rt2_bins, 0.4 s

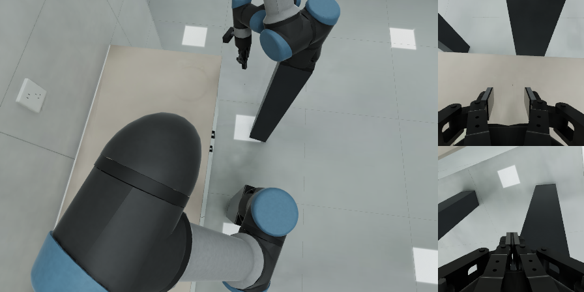R 221 -313 421, -23 29 -93, -14 -95 -27, 1. L 308 353 458, -44 -24 -87, -28 95 -12, 37. Camera 134 373 1371, 8 -26 -96, -95 -30 0

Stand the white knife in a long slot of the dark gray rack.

0 128 128 128 128 128 128 255 208 95 138 135 161 77 144
